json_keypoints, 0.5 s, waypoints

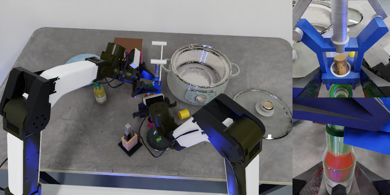R 404 -27 50, 88 32 -34, 34 -94 0, 42. L 405 -47 137, -1 -91 -41, -100 1 0, 46. Camera -78 -30 726, 58 2 -81, 5 -100 1
{"right": {"points": [297.4, -64.7, 91.3, 393.1, 2.4, 50.1, 413.9, -56.0, 50.1]}, "left": {"points": [406.6, 62.3, 187.0, 372.3, -46.6, 137.3, 438.2, -47.4, 137.3]}}

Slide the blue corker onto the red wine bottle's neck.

{"right": {"points": [297.2, -64.2, 91.3, 394.0, -0.6, 50.1, 412.1, -50.2, 50.1]}, "left": {"points": [406.8, 72.6, 186.3, 395.5, -36.5, 136.6, 415.5, -36.7, 136.6]}}
